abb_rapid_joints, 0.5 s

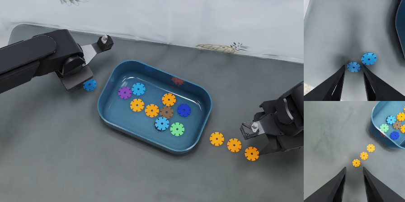R joints -73 42 95 -84 -43 69 26, 367 -174 99, -26 34 -90, 88 46 -8, 38. L joints 70 -37 -105 72 72 -6 -58, 488 252 16, 6 5 -100, -76 -65 -8, 40. Camera 100 10 1030, 33 5 -94, 15 -99 0
T_ROB_R: MoveAbsJ [-72.7,42.5,95.2,-84.1,-42.6,69.1,25.5], vmax, fine, tool0;
T_ROB_R: g_MoveTo 37.5;
T_ROB_L: MoveAbsJ [70.0,-36.8,-105.2,72.1,72.5,-6.5,-58.4], vmax, fine, tool0;
T_ROB_L: g_MoveTo 40.4;

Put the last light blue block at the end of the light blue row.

T_ROB_R: g_MoveTo 37.9;
T_ROB_L: MoveAbsJ [73.1,-40.1,-102.6,80.6,76.1,0.1,-62.1], vmax, fine, tool0;
T_ROB_L: g_MoveTo 40.8;
